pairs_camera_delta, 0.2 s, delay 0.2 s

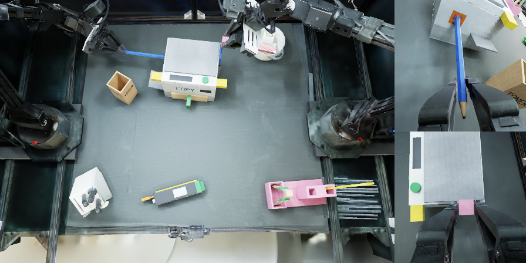R 82 -257 794, -64 13 76, 11 -96 25, 18. L -247 -266 925, 85 41 32, -10 74 -67, 10. Camera 906, 0 -25 -97

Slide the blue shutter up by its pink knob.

R: position x=+0 y=+0 z=+0 grip=-18 | L: position x=+21 y=+3 z=+0 rotation rx=-0.1 ry=+0.0 rz=+0.0 grip=-10
